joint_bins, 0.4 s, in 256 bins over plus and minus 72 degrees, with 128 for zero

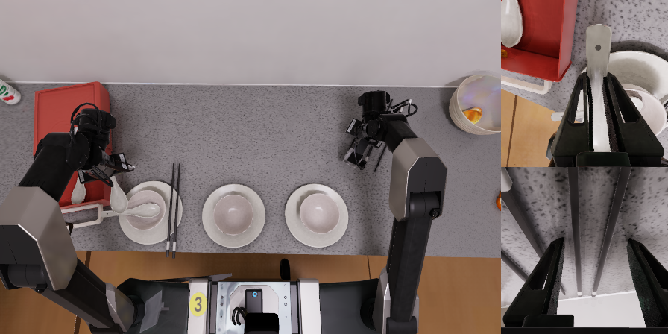R joints 2 138 -109 36 -9 -150, 504 -338 15, 31 -16 -94, 48 88 1, 51. L joints 0 110 -92 62 13 -19, 338 370 140, 8 23 -97, 36 -91 -18, 14. Camera 151 11 843, 28 0 -96, 1 -100 1

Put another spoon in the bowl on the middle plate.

128 128 128 128 128 128 138 87 129 131 129 145 79 0
